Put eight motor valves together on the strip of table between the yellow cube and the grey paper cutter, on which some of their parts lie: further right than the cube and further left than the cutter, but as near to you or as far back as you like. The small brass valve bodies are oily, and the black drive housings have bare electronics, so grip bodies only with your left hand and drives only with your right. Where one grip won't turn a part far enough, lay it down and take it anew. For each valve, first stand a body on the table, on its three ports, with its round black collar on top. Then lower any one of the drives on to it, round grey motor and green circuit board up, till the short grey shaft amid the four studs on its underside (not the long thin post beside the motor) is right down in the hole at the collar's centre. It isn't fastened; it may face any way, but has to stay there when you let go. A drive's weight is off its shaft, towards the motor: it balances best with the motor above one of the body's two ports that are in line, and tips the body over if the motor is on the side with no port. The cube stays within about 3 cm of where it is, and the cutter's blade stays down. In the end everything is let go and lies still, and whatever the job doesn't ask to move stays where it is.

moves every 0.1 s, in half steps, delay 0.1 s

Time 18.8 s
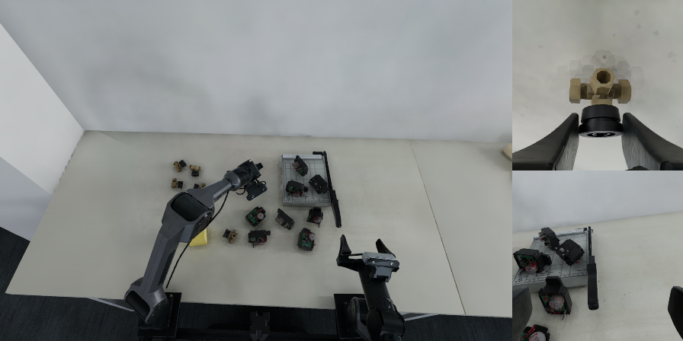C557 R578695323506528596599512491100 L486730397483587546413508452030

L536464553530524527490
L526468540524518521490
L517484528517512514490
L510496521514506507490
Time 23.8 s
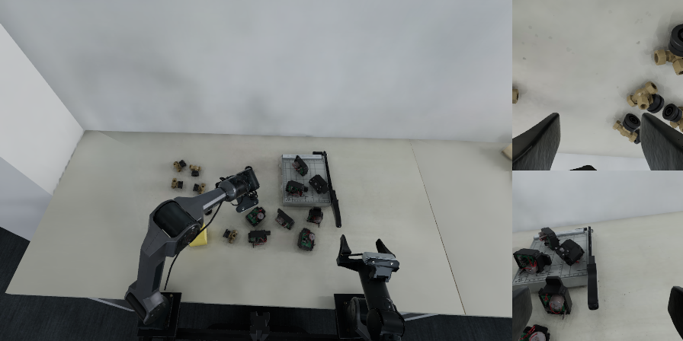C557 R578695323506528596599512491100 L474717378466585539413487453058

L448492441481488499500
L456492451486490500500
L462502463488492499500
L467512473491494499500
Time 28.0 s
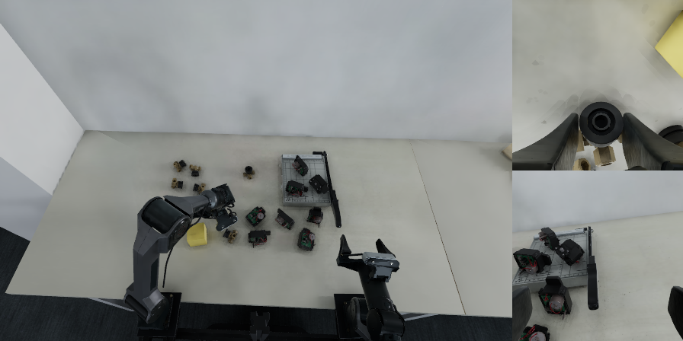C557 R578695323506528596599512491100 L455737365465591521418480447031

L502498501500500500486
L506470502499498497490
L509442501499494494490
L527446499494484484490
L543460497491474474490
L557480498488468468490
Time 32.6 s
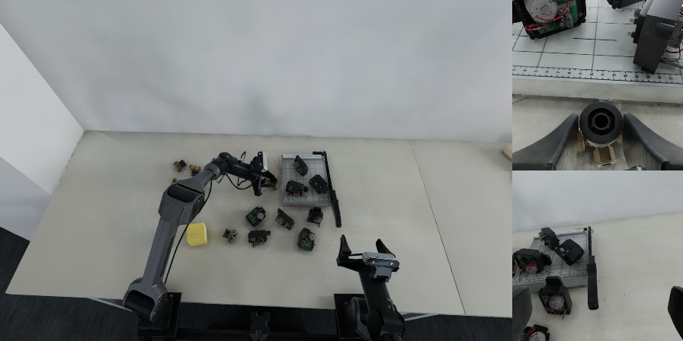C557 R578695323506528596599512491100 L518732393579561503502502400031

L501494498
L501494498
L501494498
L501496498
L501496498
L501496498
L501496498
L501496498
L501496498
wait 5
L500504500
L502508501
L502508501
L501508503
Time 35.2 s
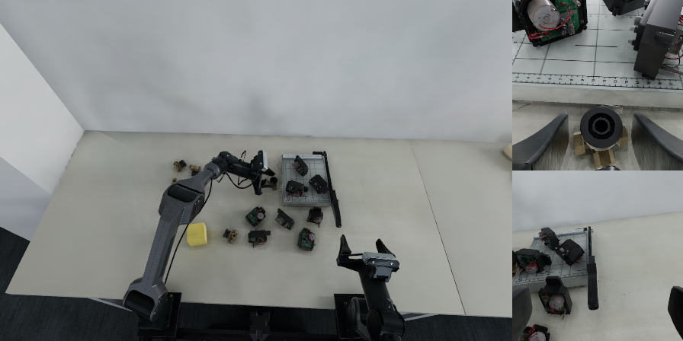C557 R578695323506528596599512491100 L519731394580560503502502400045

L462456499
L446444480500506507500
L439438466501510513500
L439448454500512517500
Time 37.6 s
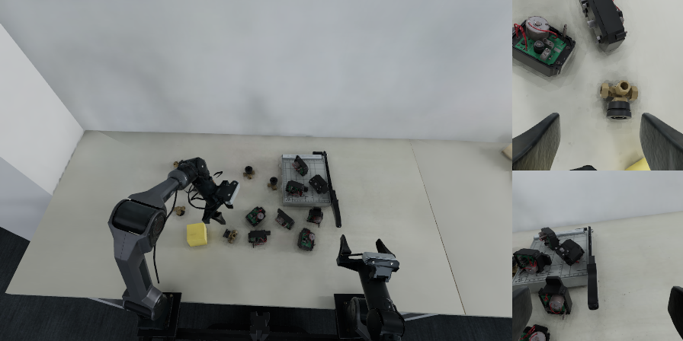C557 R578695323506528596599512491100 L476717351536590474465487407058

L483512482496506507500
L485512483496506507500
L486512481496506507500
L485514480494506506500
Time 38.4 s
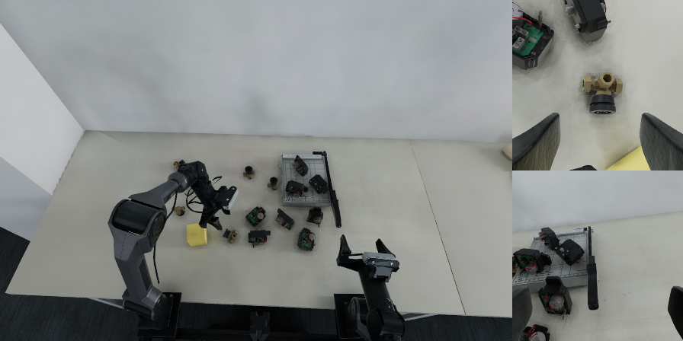C557 R578695323506528596599512491100 L474720347532590470463483409058

L493506496
L493506496
L495504497
L497504498
hold
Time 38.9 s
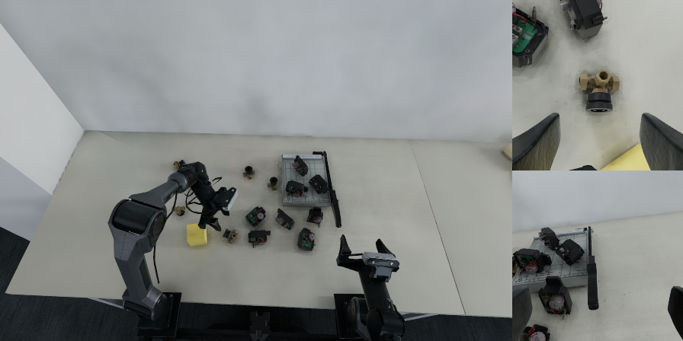C557 R578695323506528596599512491100 L473720347531590469462482409058

hold
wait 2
L504524498
L507548493
L512566486498498499500
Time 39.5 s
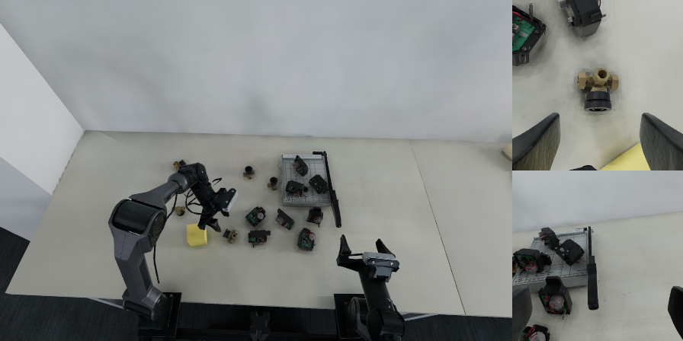C557 R578695323506528596599512491100 L472721346531590469462482409058

L518572483
L519558486
L518544491
L513530495
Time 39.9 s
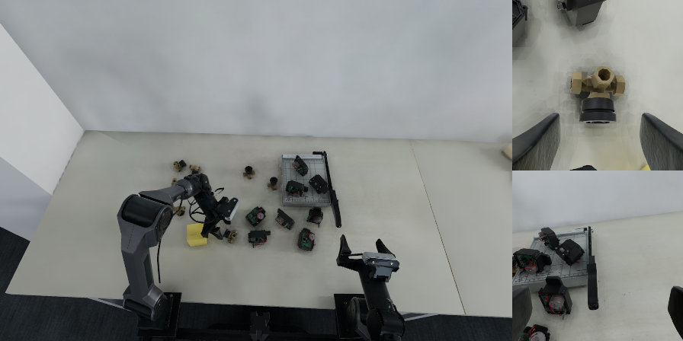C557 R578695323506528596599512491100 L473733343530590468462481409058

L511522495
L509512497501500498485
L509506497501500498485
L508502498501500498492
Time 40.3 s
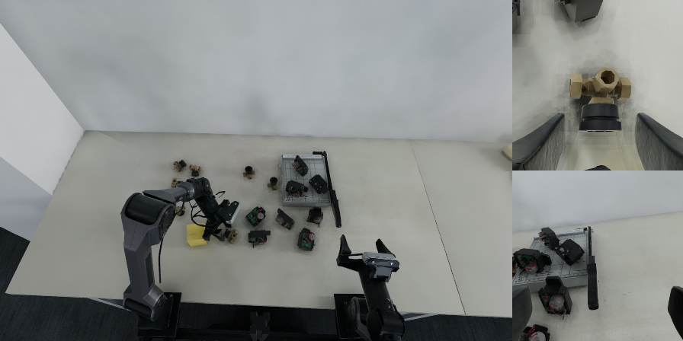C557 R578695323506528596599512491100 L474736343530590469462482409047

L508500498
L507500500
L508500498
L506500499
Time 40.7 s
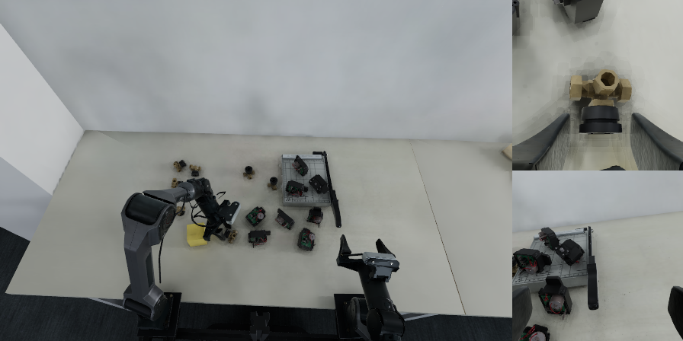C557 R578695323506528596599512491100 L474736343531590469462482409043

hold
L500500500498498499474
L500500500498500499474
L500500500500500500487
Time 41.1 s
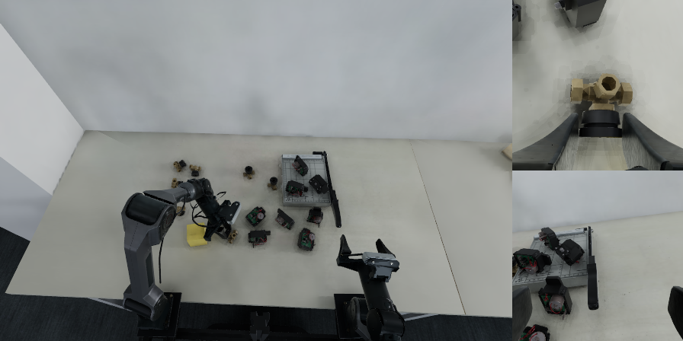C557 R578695323506528596599512491100 L475736342531590469462482409030

L500500500500500500487
L500500500500500500487
L499470502501500503490
L495440504502502504490
L483426515513508513490
L469424528523516520490
L460436538530518527490
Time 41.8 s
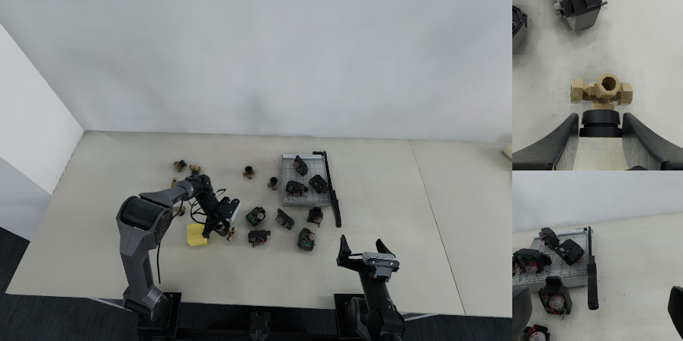C557 R578695323506528596599512491100 L474730344527592472461484410030

L455442542533516530490
L456442547535514531490
L457438553538512530490
L458432559539510528490
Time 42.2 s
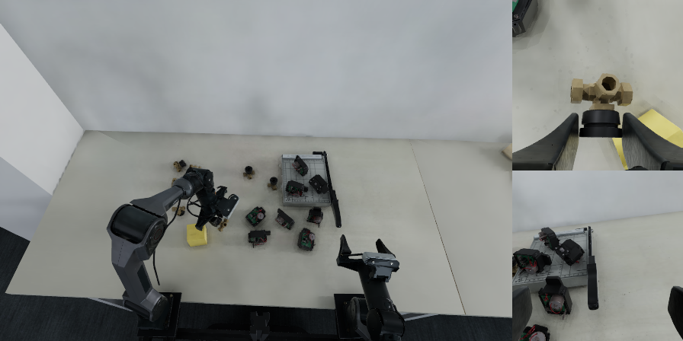C557 R578695323506528596599512491100 L467722350510599486454493412030

L459426561541510528490
L460418562543508526490
L463412562544506525490
L465408563546504524490
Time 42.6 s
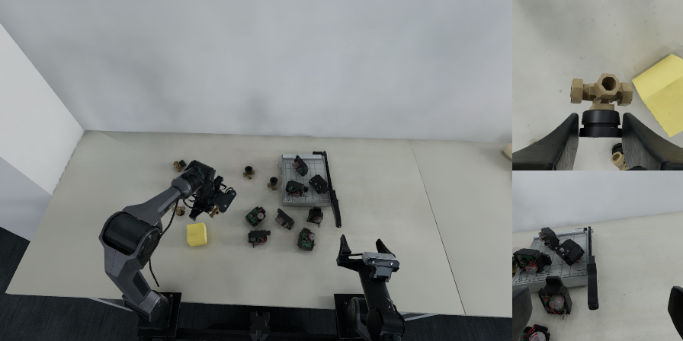C557 R578695323506528596599512491100 L461713359495600507448503415030

L466404564548502522490
L467416567545502526490
L470428569544504527490
L480458573538508533490
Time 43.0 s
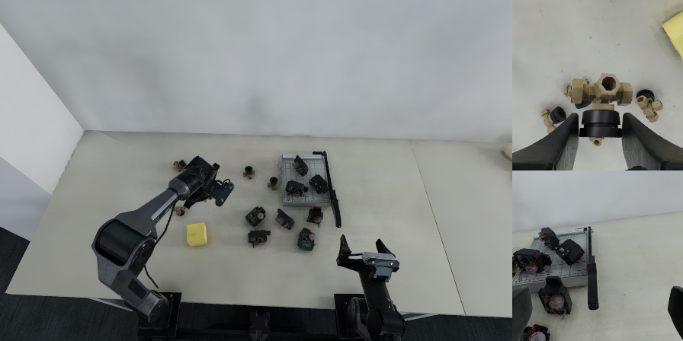C557 R578695323506528596599512491100 L456702368482594528444514418030

L487482576536512536490
L502508579530518537490
L511524580529522536490
L523532576526526532490
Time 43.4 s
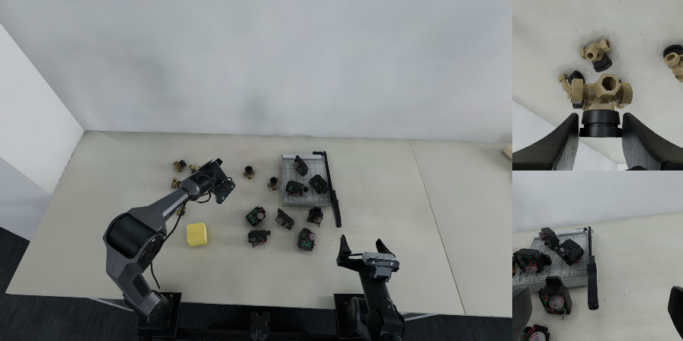C557 R578695323506528596599512491100 L453703377466583543436513425030

L533534573525530531490
L543538565521534529490
L549540560520536528490
L535522541515526517490
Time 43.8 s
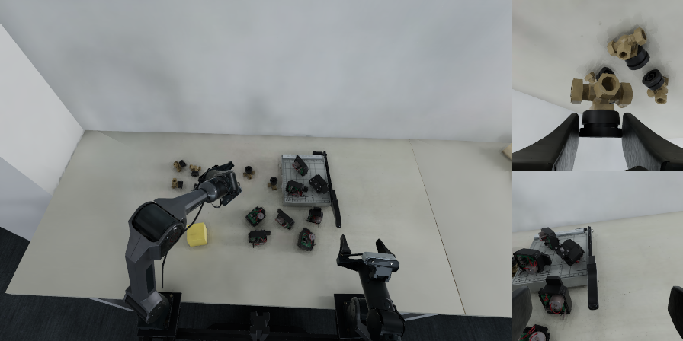C557 R578695323506528596599512491100 L458712388461572557422507438030

L539524536514526514490
L541528532513528513490
L543530529513526513490
L534532521509520508490
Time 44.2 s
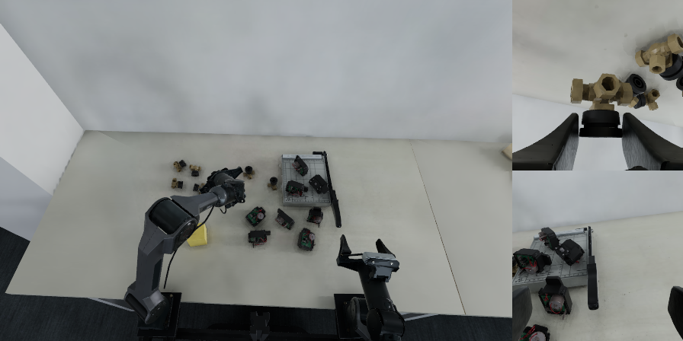C557 R578695323506528596599512491100 L464720392463566566413501450030

L525526517508514506490
L517522514508510503490
L514516512506508502490
L512512511506508502490
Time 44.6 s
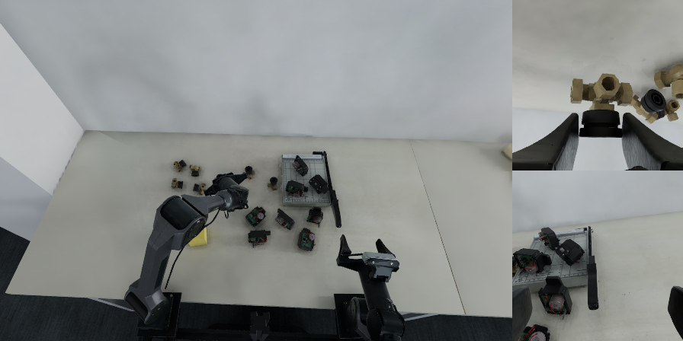C557 R578695323506528596599512491100 L467726394465564569410499456030

L512506511506506502490
L512504511506506502490
L513502509504506501490
L512502511506506499490
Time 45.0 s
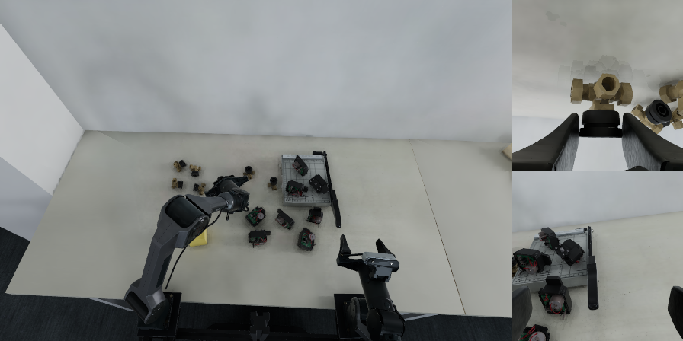C557 R578695323506528596599512491100 L467731394466563570409497458030

L512500511507506500490
L510494509507504500490
L507490507504504501490
L507488507
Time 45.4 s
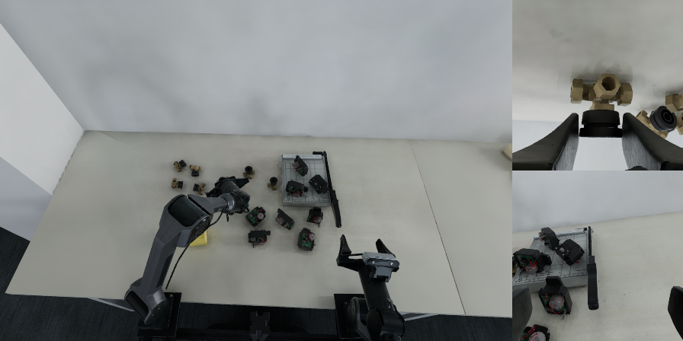C557 R578695323506528596599512491100 L468732394467563570409498459030

L507488507
L507488507
L507488507
L507488507
L506488506
L504490505
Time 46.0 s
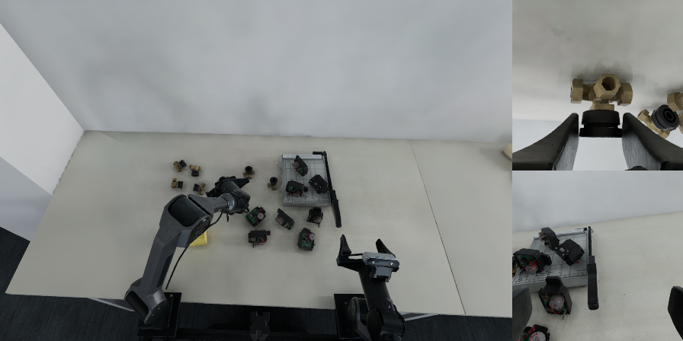C557 R578695323506528596599512491100 L468732394467563571408497460030

L502492504
L502492504
L502492504
L501494503
L502494501
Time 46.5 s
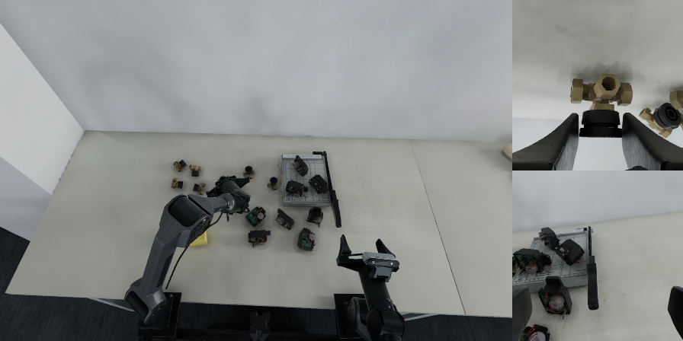C557 R578695323506528596599512491100 L469732395468562571408498461030

hold
hold
hold
hold
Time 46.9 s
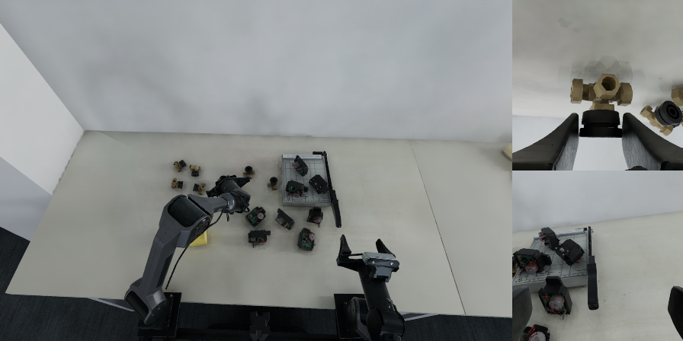C557 R578695323506528596599512491100 L469731395468562572408498461030

hold
L500504500
L500508500
L502510501
L502512501
L500514500
L498514499
L497514498499500502516
L498512499499500502516
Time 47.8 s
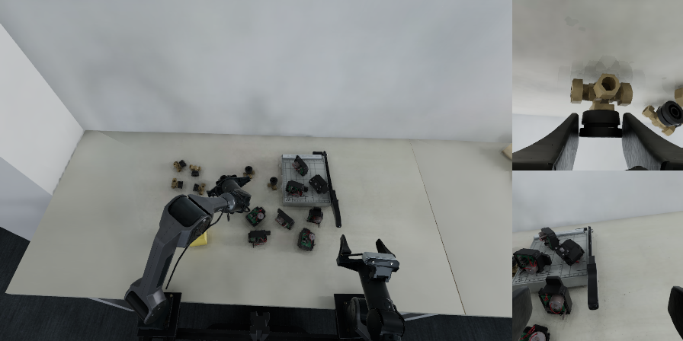C557 R578695323506528596599512491100 L470731395469562572408499461033

L497512498499500502510
L497514498
L496512495
L496508495
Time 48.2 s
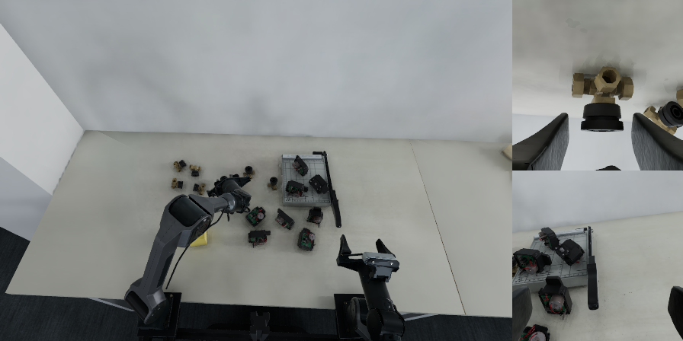C557 R578695323506528596599512491100 L470731396469561573408499461045

L505478482
L512452465
L486442464486502503500
L455444470472504505500
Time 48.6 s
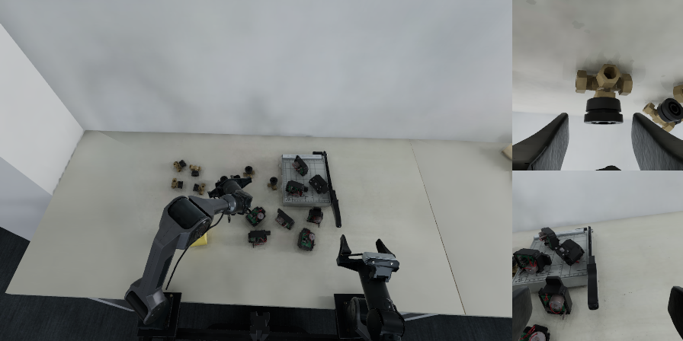C557 R578695323506528596599512491100 L471728393469562572408499462045

L427464490465510505513
L412482506463514501513
L421494514468514500507
L427488518475518498500
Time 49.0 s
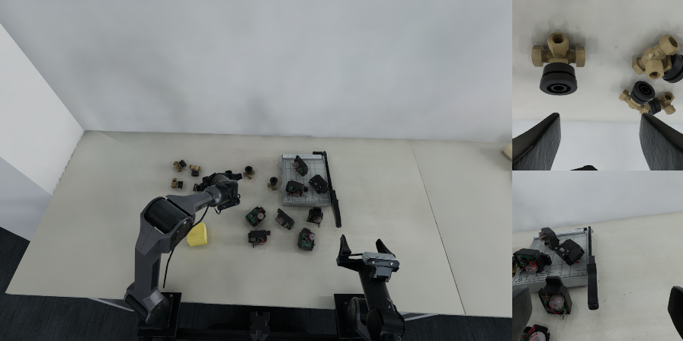C557 R578695323506528596599512491100 L460722392470572562406490467058

L436480520483520496500
L447474522490522493500
L452474521493518493500
L471484511494514494500
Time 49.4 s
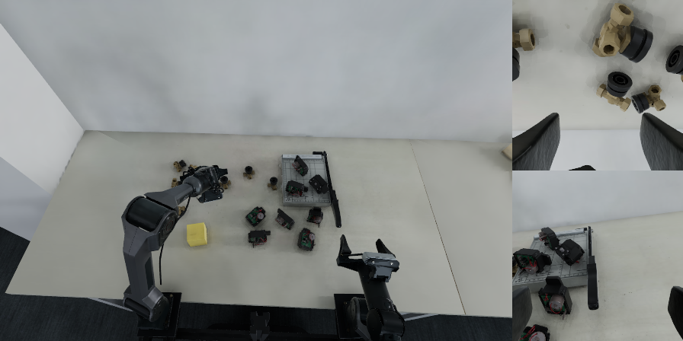C557 R578695323506528596599512491100 L451720395476578557404488476058

L479496513497514498500
L486502517500514500500
L488504518502514501500
L484508516502512501500
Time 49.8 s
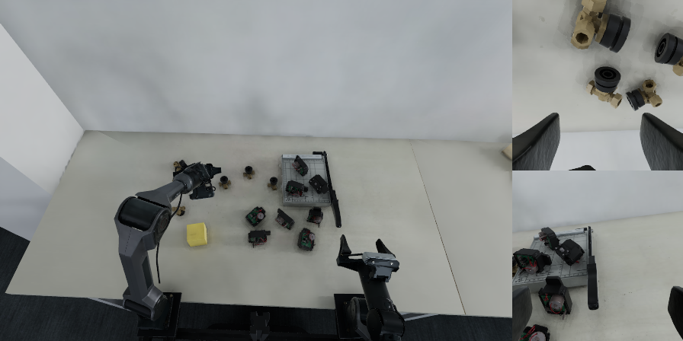C557 R578695323506528596599512491100 L445719397480580556402487484058

L486510514501510503500
L487512513501510503500
L488512511498510503500
L487512513499512502500
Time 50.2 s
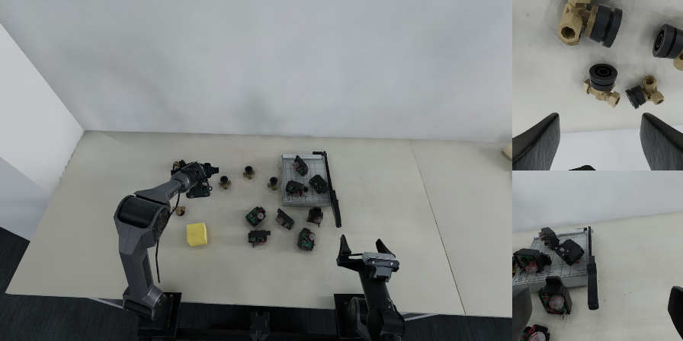C557 R578695323506528596599512491100 L443720399481580557402486487058

L489508509499510502500
L494502508
L498502503
hold
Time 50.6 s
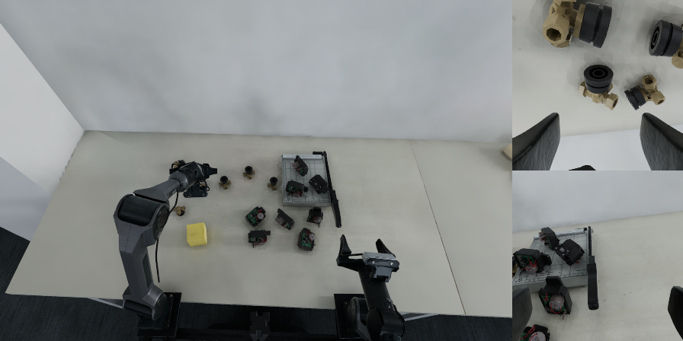C557 R578695323506528596599512491100 L442721400482580557402484492058

hold
hold
hold
hold
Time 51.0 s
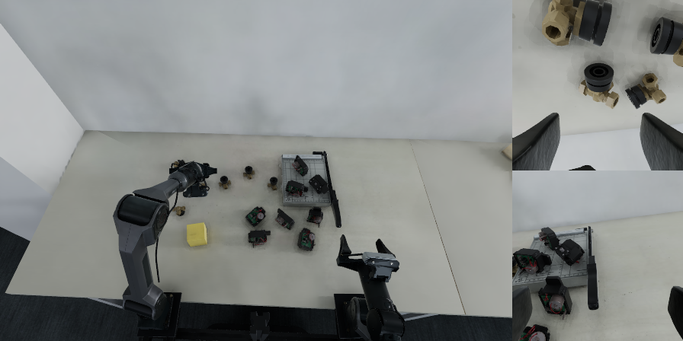C557 R578695323506528596599512491100 L442721401483580558402484493058

hold
hold
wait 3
L495520511
L491540520498500499500
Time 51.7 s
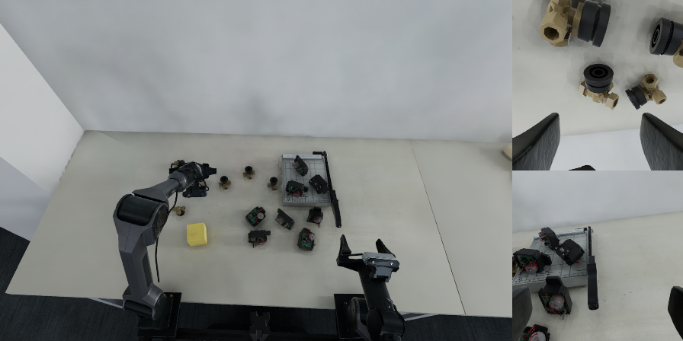C557 R578695323506528596599512491100 L441722401483580557402484493058

L492534519
L494528523
L498522525
L498522528
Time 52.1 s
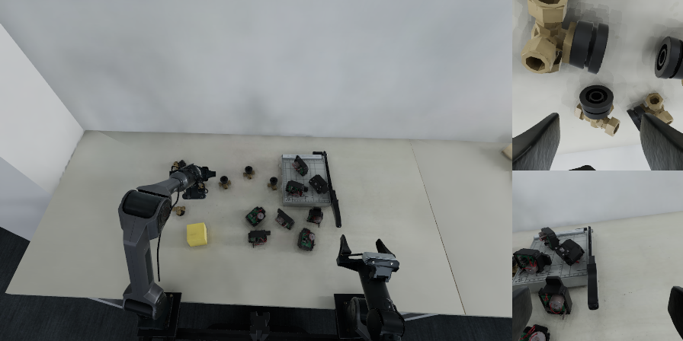C557 R578695323506528596599512491100 L440730402483582555402484494058

L499518523
L498512521
L499508519
L499506516
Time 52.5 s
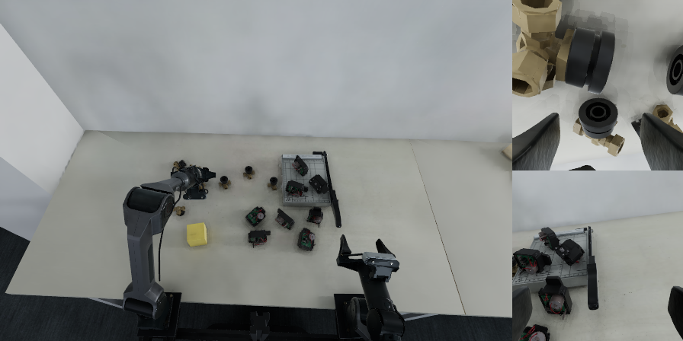C557 R578695323506528596599512491100 L439734404483582555402484494058

L499506516
L499506516
L499504516
L500500514504498498484
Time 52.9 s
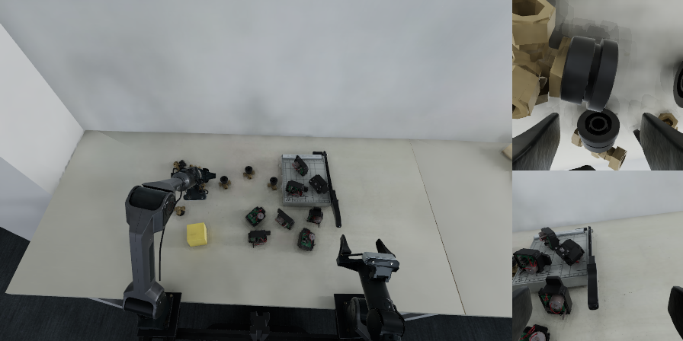C557 R578695323506528596599512491100 L439737405483581556401484494058

L501494513504498498484
L502494508501498498492
L502492508
L502492508
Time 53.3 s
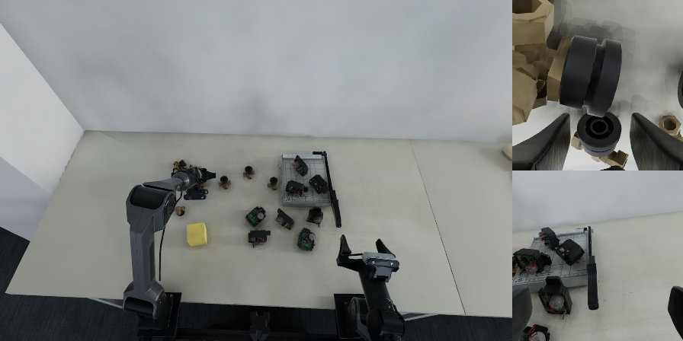C557 R578695323506528596599512491100 L439738406484581556401484494043

L502492508
L500494507
L499496504
L500498500501500498474
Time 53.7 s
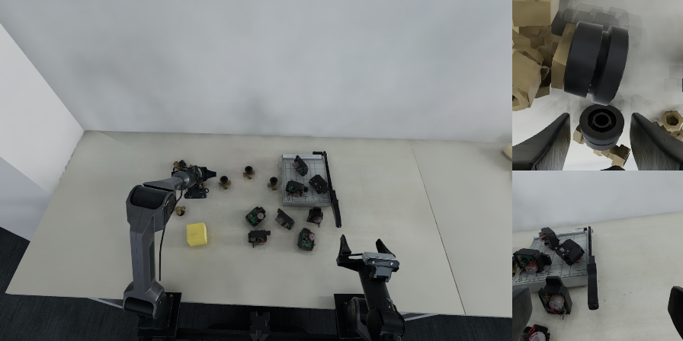C557 R578695323506528596599512491100 L439737407484581556401485494043

L500500500500500500474
L500500500500500500487
L499500497500500500488
L500500500500500500488
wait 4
L503470499503494495490
L506442499504490491490
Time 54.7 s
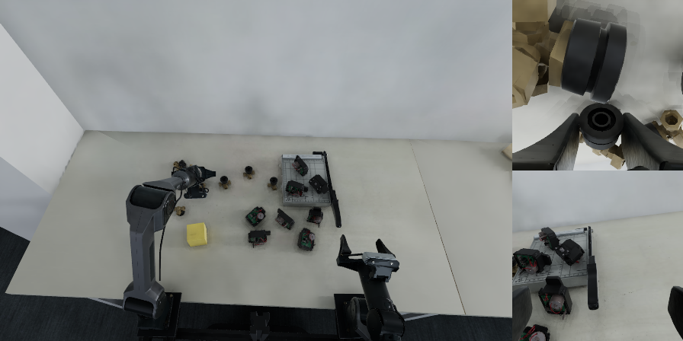C557 R578695323506528596599512491100 L439737407484581556401485493030

L519434501508484477490
L531434501514482468490
L539446502517480461490
L545458501516480458490
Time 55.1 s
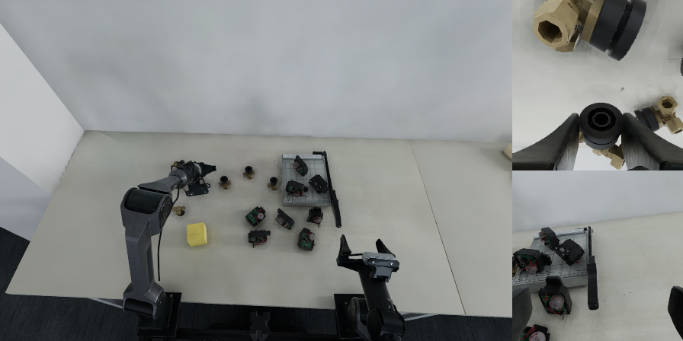C557 R578695323506528596599512491100 L441730406488581558401497484030

L549464502516480455490
L550464500515480452490
L553462500514482451490
L556460499514484451490
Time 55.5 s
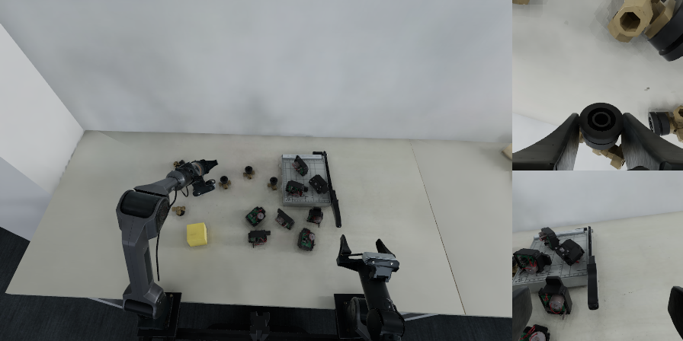C557 R578695323506528596599512491100 L446726406498578562406521472030

L557458498514484451490
L558458496512484450490
L558456493510484449490
L559456491507486450490
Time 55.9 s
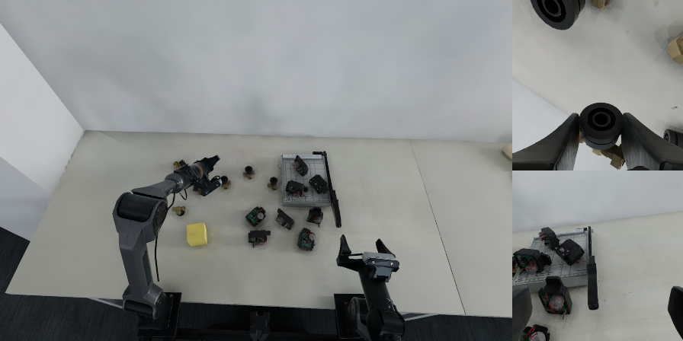C557 R578695323506528596599512491100 L453723405511574566418544464030

L557454490506486448490
L557452490506486448490
L558450489504488447490
L558450486503490449490
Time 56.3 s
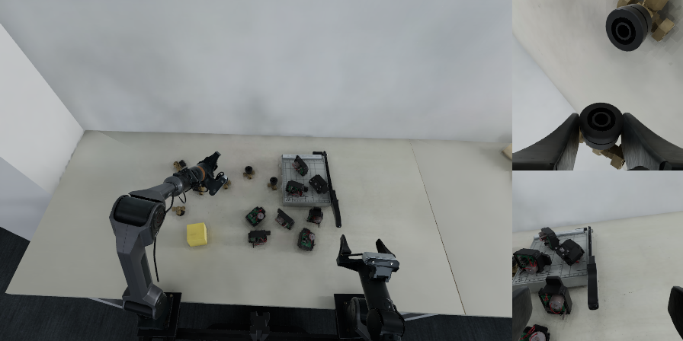C557 R578695323506528596599512491100 L460719403522569569437564456030

L557452483501492448490
L556456482499492448490
L556466482496492449490
L554472481493492449490
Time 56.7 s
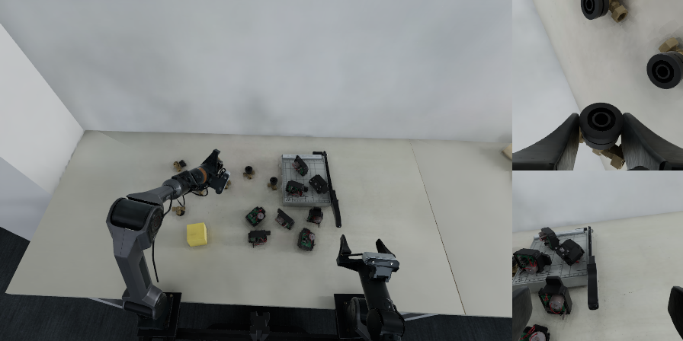C557 R578695323506528596599512491100 L467715401534563570459577451030

L554484481489492449490
L552492480486492449490
L552498480483492450490
L549508478479492452490
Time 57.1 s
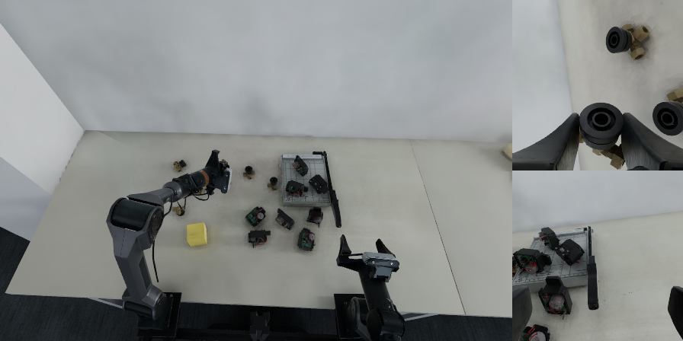C557 R578695323506528596599512491100 L473714398544558568483580443030

L547510476476492453490
L547510476476492453490
L546508475476494453490
L547506474475494454490
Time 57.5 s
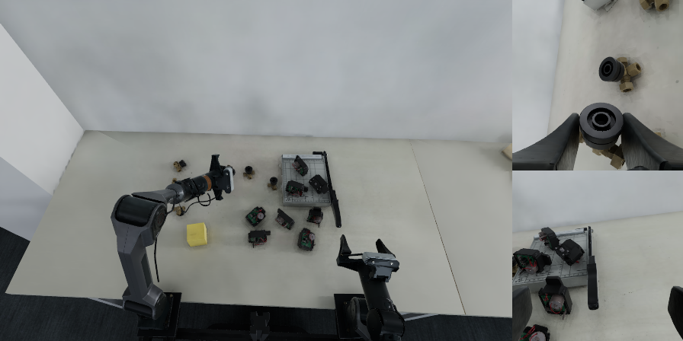C557 R578695323506528596599512491100 L479718395553555564505573432030

L544504474475494454490
L542502473474494456490
L541502472474494456490
L541500472473494455490
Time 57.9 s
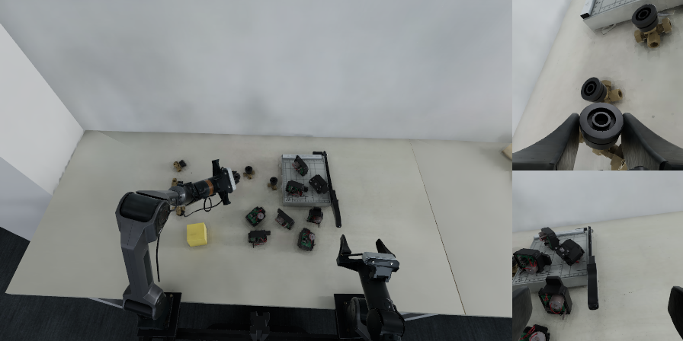C557 R578695323506528596599512491100 L483721391561552560525559423030

L539500471471494457490
L539498471471494457490
L537496470471494457490
L537494470469494457490
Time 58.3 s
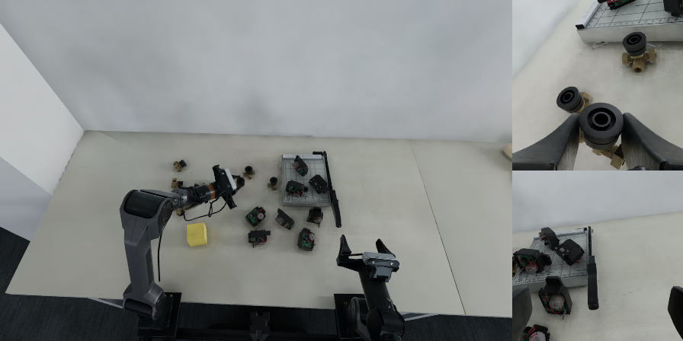C557 R578695323506528596599512491100 L487722388567548556539542418030

L535496470469494457490
L533496472469494457490
L527508477476498467490
L521514483487500477490
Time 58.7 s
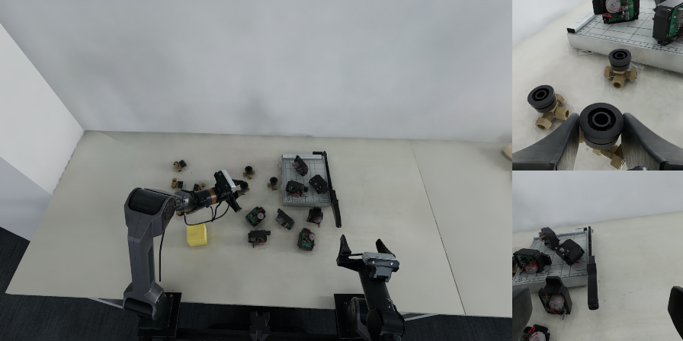C557 R578695323506528596599512491100 L491724384574543552550517415030

L517516490493500486490
L513512492496500488490
L513506495498500489490
L512504496499500490490
